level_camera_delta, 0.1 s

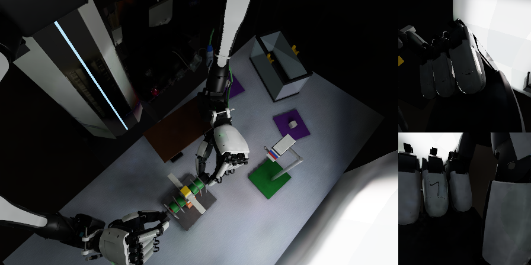R -98 683 23, 68 -4 73, -53 66 53, 27, tips 39 94 67, 40 42 72, 23 74 8, 39 72 -5, 53 72 -17. L 17 684 135, -70 7 -71, 61 -46 -65, 26, tips 30 -98 71, 31 -45 74, 19 -74 9, 32 -73 -5, 47 -73 -20. Camera 857, 0 93 36, 100 0 0

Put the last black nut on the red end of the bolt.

R500500501503500502473i500500500 L500500500500500500486t500500500i500500500
